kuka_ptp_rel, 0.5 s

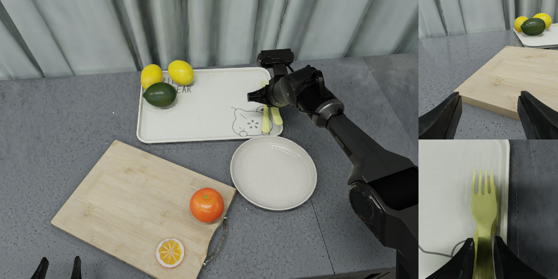R joints 15 129 -115 -9 43 18, 564 -167 47, 60 0 -80, 4 -100 3, 12. L joints -2 1 1 5 10 -2, 182 283 71, 99 1 -14, 0 -100 -9, 45. Camera 16 40 638, 59 -5 -81, -8 -100 0

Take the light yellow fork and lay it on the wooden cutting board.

R: PTP_REL {A1 6.08, A2 -12.76, A3 10.61, A4 13.36, A5 0.85, A6 -32.27}
R: GRIP(0.0)
L: PTP_REL {A1 -9.62, A2 15.92, A3 -18.11, A4 -2.54, A5 12.06, A6 17.28}
L: GRIP(44.4)
